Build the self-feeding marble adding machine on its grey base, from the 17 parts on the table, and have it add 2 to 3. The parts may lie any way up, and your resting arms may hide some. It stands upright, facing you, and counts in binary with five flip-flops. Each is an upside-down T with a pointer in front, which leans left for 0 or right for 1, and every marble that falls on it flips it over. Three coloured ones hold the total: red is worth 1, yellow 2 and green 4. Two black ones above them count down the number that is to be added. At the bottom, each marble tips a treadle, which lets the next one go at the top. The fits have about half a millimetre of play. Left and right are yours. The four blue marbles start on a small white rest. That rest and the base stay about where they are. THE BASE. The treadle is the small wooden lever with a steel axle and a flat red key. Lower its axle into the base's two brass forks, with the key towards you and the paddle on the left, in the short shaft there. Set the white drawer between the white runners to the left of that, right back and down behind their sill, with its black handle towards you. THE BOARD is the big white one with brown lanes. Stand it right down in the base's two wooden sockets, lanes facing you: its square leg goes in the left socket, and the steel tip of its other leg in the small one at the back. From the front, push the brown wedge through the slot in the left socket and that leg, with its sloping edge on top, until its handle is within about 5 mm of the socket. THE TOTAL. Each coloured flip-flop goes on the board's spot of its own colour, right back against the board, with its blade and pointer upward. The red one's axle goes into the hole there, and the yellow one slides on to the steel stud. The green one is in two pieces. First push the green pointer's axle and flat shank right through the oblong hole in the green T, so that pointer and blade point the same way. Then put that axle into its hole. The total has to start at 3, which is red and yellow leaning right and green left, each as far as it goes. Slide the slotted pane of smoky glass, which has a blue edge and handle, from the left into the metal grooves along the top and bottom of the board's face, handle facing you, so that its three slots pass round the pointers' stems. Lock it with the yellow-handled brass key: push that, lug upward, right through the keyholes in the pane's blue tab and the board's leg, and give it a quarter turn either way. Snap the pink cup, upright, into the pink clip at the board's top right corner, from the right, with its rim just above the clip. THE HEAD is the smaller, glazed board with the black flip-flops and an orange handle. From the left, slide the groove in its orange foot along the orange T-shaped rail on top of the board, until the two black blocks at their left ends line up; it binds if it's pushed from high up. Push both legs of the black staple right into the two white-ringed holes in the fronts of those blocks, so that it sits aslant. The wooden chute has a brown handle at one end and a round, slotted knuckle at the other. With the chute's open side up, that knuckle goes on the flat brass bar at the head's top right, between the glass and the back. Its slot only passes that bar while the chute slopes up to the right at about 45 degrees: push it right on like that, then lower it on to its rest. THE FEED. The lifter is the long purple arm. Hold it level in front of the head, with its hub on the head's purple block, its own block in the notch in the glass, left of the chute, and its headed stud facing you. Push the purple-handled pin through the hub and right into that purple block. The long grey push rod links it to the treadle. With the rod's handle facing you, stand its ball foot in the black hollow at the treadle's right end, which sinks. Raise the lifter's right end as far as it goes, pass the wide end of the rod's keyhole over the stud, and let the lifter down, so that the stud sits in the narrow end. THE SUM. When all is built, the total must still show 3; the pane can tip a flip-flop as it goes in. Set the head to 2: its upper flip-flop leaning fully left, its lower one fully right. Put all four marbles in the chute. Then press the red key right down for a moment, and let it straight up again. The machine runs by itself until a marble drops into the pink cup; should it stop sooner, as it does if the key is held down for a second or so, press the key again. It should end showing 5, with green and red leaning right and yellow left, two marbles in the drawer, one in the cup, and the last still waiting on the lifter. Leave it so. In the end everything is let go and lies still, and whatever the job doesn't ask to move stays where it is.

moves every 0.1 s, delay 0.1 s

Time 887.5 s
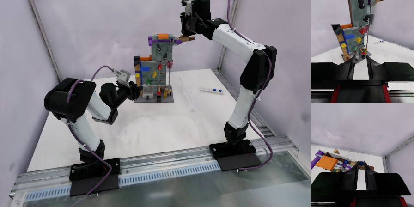C540 R532581492476518595595484527016 L477634446555483582583497444036

R499503500
R498501500
R498501500
R498501500
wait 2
R499501500499499500514
R499501500499499500513
R499501500499499500512
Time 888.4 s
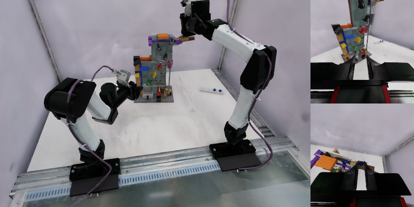C540 R532582492476518595595484527022 L477634446555483582583497444036

hold
hold
hold
hold
hold
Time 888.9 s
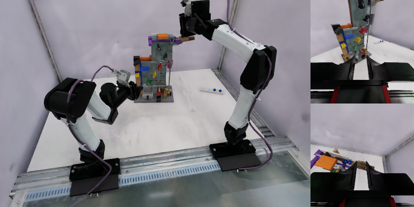C540 R532582492476518595595484527028 L477634446555483582583497444036

hold
R499502501
R499502501
R500502501
R497493496
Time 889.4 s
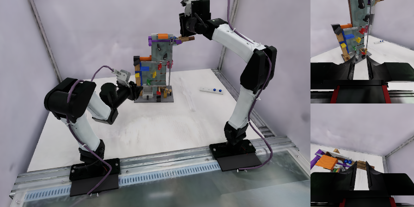C540 R532581491475519595595484528028 L477634446555483582583497444036

R494484491498501500500
R495467479
R498457468
R509457457496504499500
R519462452494505497500
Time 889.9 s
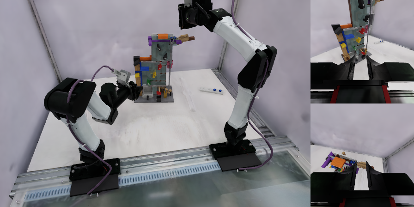C540 R529568485472516595594485530028 L477634446555483582583497444036

R532491466488508494500
R541521481483510491500
R538540495481510490500
R534552508481509490500
R529548514485508494500
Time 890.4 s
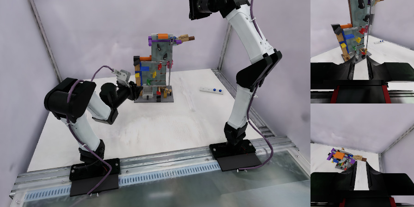C540 R540562475480527594595483525028 L477634446555483582583497444036

R525543517488507497500
R525543516489506498500
R525535513491505500500
R525532512493505501500
R525528511495505502500
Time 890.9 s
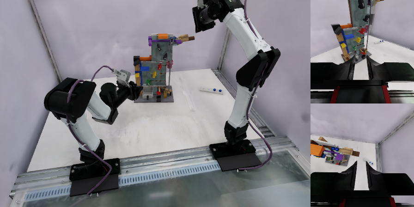C540 R551580483491544589596480520028 L477634446555483582583497444036

R524527510496505502500
R525526510496505503500
R517514507499503503500
R518515506499503503500
R519518505499503503500
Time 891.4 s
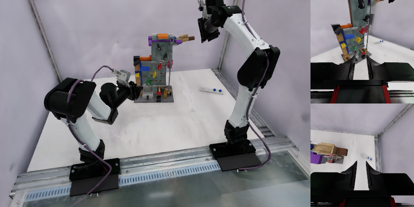C540 R560592487497553584597481515028 L477634446555483582583497444036

R524527506497504503500
R520519504498504502500
R520518503498504502500
R519518502499503503500
R525528502496504503500
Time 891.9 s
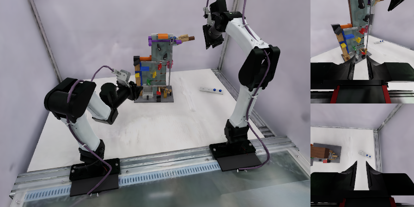C540 R567603489499560580598484513028 L477634446555483582583497444036

R521522500497504502500
R520519499498504503500
R519521499499503503500
R524530497497504504500
R521521497498504502500
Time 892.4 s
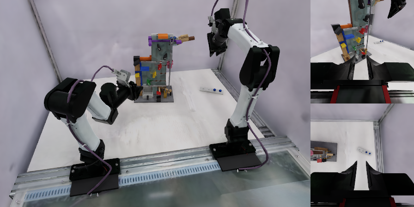C540 R576614489502567574599487508028 L477634446555483582583497444036

R520519497499504503500
R517520498499503503500
R521530495497504504500
R519525495497504503500
R517525497497504504500
